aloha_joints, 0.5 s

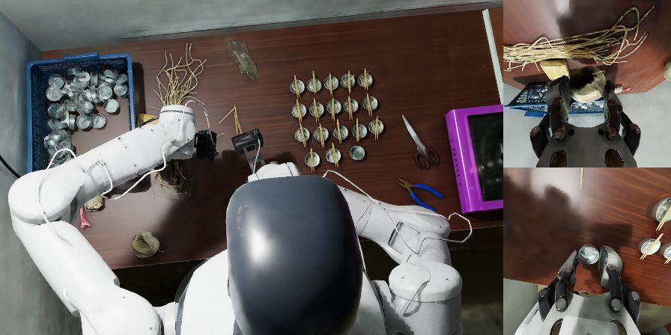R joints -57 -70 25 -104 -70 51 88, 312 -20 47, 25 6 -97, 26 -96 1, 38. L joints 9 -55 15 -91 35 -35 -75, 393 232 79, 5 29 -96, -99 17 0, 58. Camera 75 36 1562, 17 -2 -99, -11 -99 0
[0.153, -0.961, 0.257, -1.590, 0.609, -0.611, -1.318, 0.48, -1.001, -1.229, 0.442, -1.807, -1.227, 0.887, 1.530, 0.32]

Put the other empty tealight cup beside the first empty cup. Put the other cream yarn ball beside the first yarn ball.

[0.167, -0.942, 0.271, -1.702, 0.607, -0.519, -1.361, 0.39, -1.051, -1.085, 0.500, -1.913, -1.135, 0.762, 1.466, 0.23]
